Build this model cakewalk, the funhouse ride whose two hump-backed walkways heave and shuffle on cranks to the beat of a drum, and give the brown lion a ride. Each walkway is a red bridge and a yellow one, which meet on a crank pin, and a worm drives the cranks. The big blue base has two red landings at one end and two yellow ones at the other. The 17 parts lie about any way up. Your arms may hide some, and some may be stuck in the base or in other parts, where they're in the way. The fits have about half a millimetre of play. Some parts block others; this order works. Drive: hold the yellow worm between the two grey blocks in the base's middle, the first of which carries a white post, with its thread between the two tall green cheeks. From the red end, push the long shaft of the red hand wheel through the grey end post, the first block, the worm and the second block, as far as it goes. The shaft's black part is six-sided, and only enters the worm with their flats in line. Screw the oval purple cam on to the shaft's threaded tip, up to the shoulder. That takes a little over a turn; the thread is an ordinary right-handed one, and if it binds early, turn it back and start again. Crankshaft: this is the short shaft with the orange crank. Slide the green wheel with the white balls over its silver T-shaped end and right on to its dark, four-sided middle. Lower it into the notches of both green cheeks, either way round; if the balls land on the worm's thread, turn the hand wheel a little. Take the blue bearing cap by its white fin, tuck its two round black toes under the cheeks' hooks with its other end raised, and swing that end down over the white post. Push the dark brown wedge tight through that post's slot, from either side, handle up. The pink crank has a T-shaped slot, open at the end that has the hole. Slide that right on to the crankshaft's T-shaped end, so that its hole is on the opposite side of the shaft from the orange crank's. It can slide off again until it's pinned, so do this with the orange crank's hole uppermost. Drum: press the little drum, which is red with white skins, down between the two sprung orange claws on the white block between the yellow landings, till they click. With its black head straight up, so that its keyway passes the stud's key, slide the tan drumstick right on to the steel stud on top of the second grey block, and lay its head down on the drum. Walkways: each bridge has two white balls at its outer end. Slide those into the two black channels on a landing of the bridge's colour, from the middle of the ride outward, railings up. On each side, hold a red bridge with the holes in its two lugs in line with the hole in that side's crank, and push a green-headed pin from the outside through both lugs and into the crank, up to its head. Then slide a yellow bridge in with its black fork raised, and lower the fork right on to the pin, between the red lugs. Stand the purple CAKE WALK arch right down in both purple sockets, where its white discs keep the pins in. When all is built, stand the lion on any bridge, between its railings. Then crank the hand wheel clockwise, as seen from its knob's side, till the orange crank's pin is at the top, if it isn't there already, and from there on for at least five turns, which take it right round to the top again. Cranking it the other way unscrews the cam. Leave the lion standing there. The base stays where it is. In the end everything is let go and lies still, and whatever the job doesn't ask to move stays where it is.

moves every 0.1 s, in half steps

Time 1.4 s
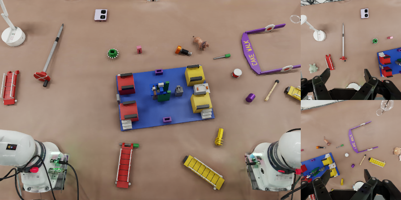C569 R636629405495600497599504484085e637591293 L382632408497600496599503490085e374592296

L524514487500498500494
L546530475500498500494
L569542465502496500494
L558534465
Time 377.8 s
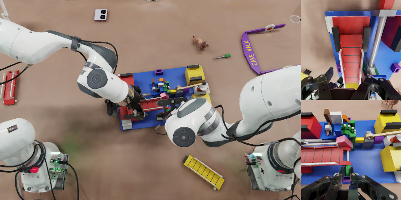C569 R520739326493587549599500514017e605597288 L494731329541591504488501599072e356639349

R501500504 L474538515497494507500
R500500502 L478532514497496507500
R500500502500500500520 L482526512499496504500
R500500502500500500520 L482524512
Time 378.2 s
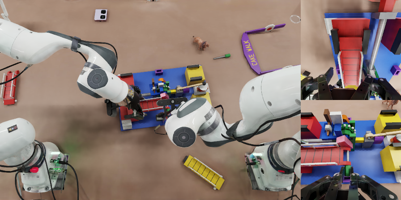C569 R520739326493587549599500514020e605597288 L493732329540592504487501599072e356639349

R500500502500500500520 L482524512
R500500498500500500514 L484524511
R494498491 L484524513
R494498491 L484524513
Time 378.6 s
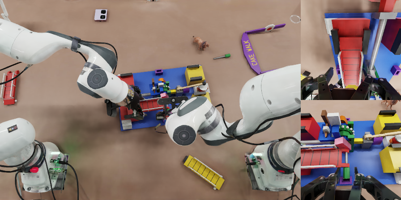C569 R521739327494587549599500513037e605597289 L493733329540592504487501599072e356639349

R494498491 L484524513
R494498491 L484524513
R494498491 L484524513
R494498491 L486520511
R494498491 L490514510
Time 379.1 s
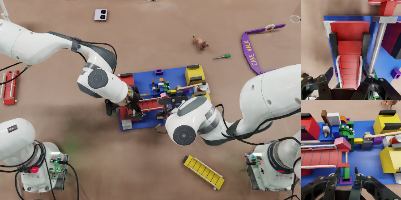C569 R521739327494587549599500513037e605597289 L491735329538592504486502599072e356639349

R494498491 L496506509
R494498491 L499500506
R496500491 L499500504
R500502492 L499500504
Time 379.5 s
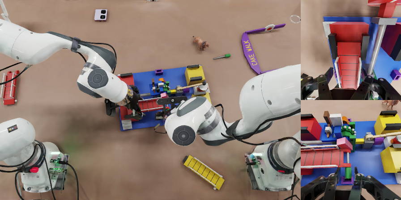C569 R520738327493587549599500513037e605597289 L491736330538592504486502599072e355639349

R503502493 L499500504
R505504493 L499500504
R505504493 L499500504
R505504493 L501500504
R505504493
R505504493
R505504495
R506504497
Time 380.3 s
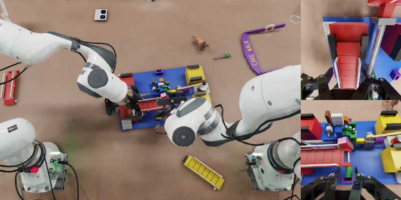C569 R519738326493587549599500514037e605597288 L491736330538592504486502599072e355639349

R506504497
R506504497
R506504497
R504502497
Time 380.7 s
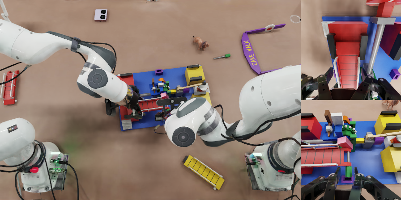C569 R520738326493587549599500514037e605597288 L491735330538592504486501599072e355639349

R504502499
R504500499
hold
R504486491 L491478498
R507472482 L481458497
R507458474 L469432500498494500500
R511442471 L456416502494490503500
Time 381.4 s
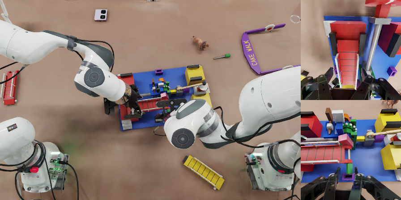C569 R519738323494587549599500513037e605596287 L490730331540591505484502599072e351638347

R511432473 L448414504495488505500
R522424465498496498500 L448430514491478506500
R532424455495492497500 L449450522487468507500
R545442449491486494505 L450464528481458508500
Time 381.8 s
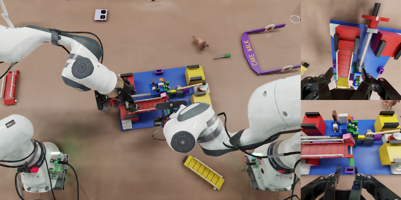C569 R519731318494589546599498516037e610594283 L483720334539592507471505596072e342635342

R553460447488482492505 L453468529479452508500
R555476447486480490509 L455468529479450506500
R553488447482478491500 L452466527481450506500
R547492446480478494508 L450468528481450506500
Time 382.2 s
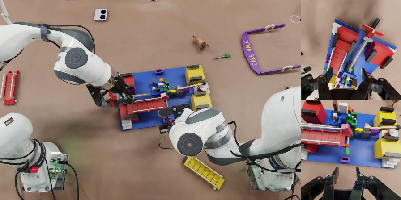C569 R525730309497592539596492526046e616592278 L477716340537593508447514584072e336634338

R545492445481478495500 L446468526481448506500
R543490445481478495507 L444470527481448506500
R543488445481478495500 L442470525481448506500
R541486448481478495507 L439472524480448504500
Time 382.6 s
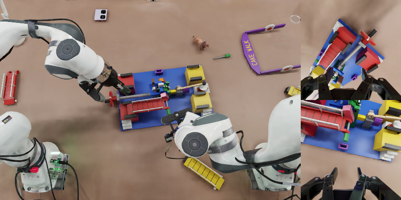C569 R531732300500596529592489537053e620591276 L469712346533594510427520565072e329633333

R539486450481478497500 L439472522482448503500
R540486452479478498507 L437474520482448503500
R540488454479478498500 L436474518482448503500
R538488454479478498507 L434474518482448501500
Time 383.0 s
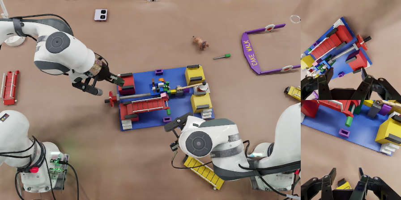C569 R537734291503598519587488548060e623590274 L460709351530595512412523541072e323632327

R538488454482478499500 L434476517482448501500
R538488452481478497507 L432476515482448501500
R538488452481478497500 L431476513482448499500
R540488454481478495507 L431476511482448499500
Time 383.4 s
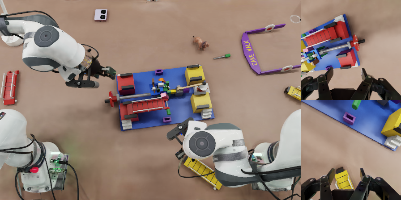C569 R542736283506599509580489559067e625590273 L450707356527595514404525513072e317631319

R540488454481480495500 L431478511481450497500
R540488454481480495506 L430478509481450497500
R538488454481480495500 L430478507481450495500
R538486454481480495500 L429478503483448495500
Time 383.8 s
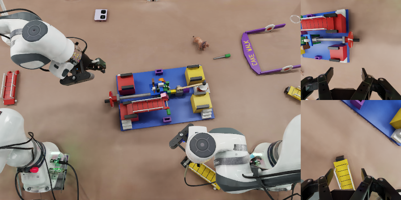C569 R547737274512599501572491569073e626590272 L439706360522596516404525485072e311630310

R538486454479480496500 L429478501482448493500
R535486457479480498500 L433480498484452493500
R529486462482484499500 L440480497484458493500
R525486469484486501500 L452482493486466492500
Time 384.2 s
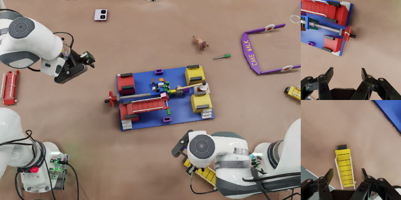C569 R552738267518598493564494577073e626590272 L427705363520597517412525460072e306631301

R517484481488492502500 L473482489489478494500
R514484485490494502500 L481484487489482494500
R512484488491496504500 L487484486489484494500
R510484488491496504500 L487484486491486494500
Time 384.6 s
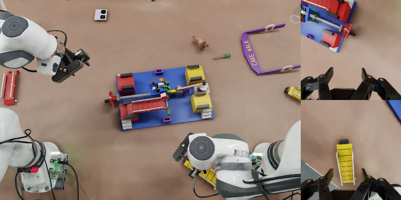C569 R555739264520597491560495580073e626590272 L423705364519597517417525450072e304632297

R510486488491496504500 L485484486491486494500
R508486488491496504500 L485484486491488494500
R508486488491496504500 L485484486491488494500
R508486488491496504500 L486482488491488494500
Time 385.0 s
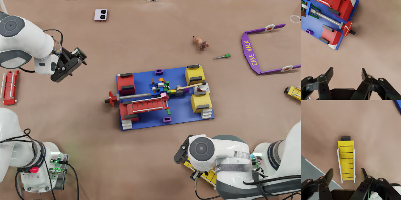C569 R556739262522597489558496581073e626590272 L420705365518597517421525444072e303632294

R507486493493498503500 L492482487491492496500
R504486497493500505500 L497482484493496495500
R500486500493502505500 L503484483493498495500e491516498
R498486500495502505500 L507484482493500495500e492516500
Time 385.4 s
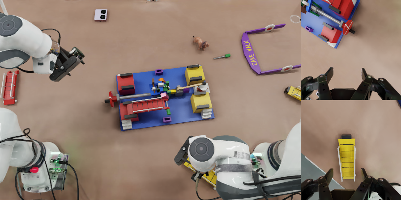C569 R557739261523597488557496582073e626590272 L418705365518597517423524441072e303633293

R498486500495502505500 L507484484493500495500
R498486500495502505500 L510484486495502495500
R498486500495502507500 L510484486495502495500
R496486501495502507500 L510484486495502495500
R496486501495502507500 L508484488495502495500
R496486501495502507500 L508484488495502495500
R496486501495502507500 L508484488495502495500
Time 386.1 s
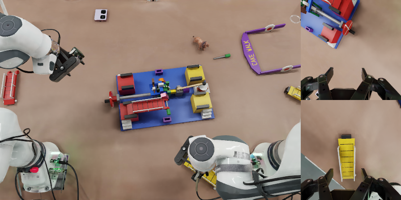C569 R557739261523597488557497582073e626590272 L418705364518597517424525440072e302633293

R496486501495502507500 L508484488495502495500
R496486503497502507500 L508484488495502495500
R498488502 L508486488495502497500
R502492502 L505490493
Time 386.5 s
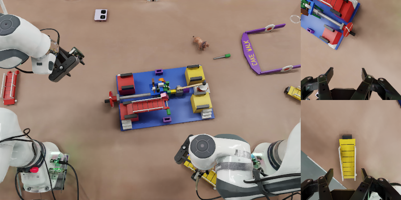C569 R557738261522597486557499582073e628589272 L419703363519597516424525440072e302634293

R502494500 L504494497
L502496498
hold
hold
hold
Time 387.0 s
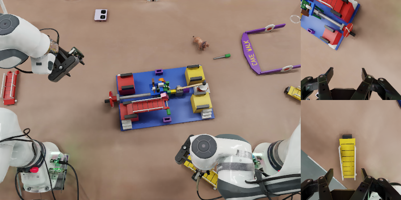C569 R557737261521597486557499582073e629589272 L419703363520597516424525440072e302635292

R504518497 L476498504496486499500
R509540492 L451500509493470497500
R510554490 L428500516493454497500
R512566488 L415500516493448495500
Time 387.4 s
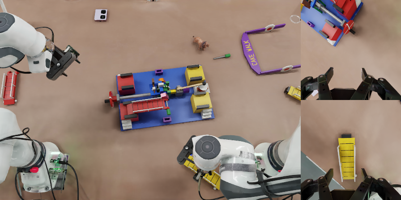C569 R558740261519597487558500582073e628589272 L413703364518597515433523429072e301635288

R508566486 L411502513493446495500
R503566485 L414506506493444495500
R499564486 L417508501493444495500e485524421
R499560486 L419510501495444495500e488526425
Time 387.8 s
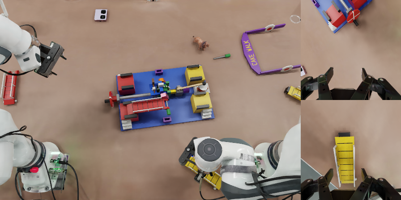C569 R560746260518597487558500581073e623590272 L399703366515598516457521412072e299636276

R497554486 L421510501495446493500
R499548486 L421512503497446494500
R497542484 L417516503497446494500
R497538484 L417518503499444494500
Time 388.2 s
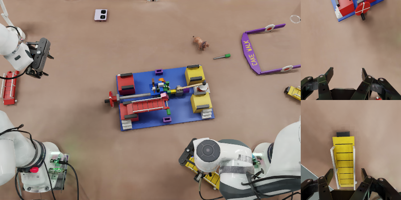C569 R561750260519597487558500581073e619591273 L386704367513598516483519403072e299639265

R497532486 L415522504499444496500
R495528487 L415526504499444496500
R495524487498498498460 L417528503501444496500e506526434
R495522487498498498460 L418530505501446496500e507528438
